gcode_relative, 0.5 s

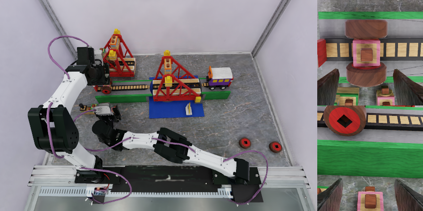R 319 275 79, 100 7 0, 7 -100 -1, 53. L 424 311 149, 62 1 -79, 2 -100 1, 54. Camera -110 4 850, 49 3 -87, 1 -100 -3

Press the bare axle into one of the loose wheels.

T1 G91 G1 X4.2 Y-4.2 Z-25.5 A-0.5 B0.0 C-0.5 S53.0
T2 G91 G1 X0.0 Y0.0 Z0.0 A0.0 B0.0 C0.0 S55.0
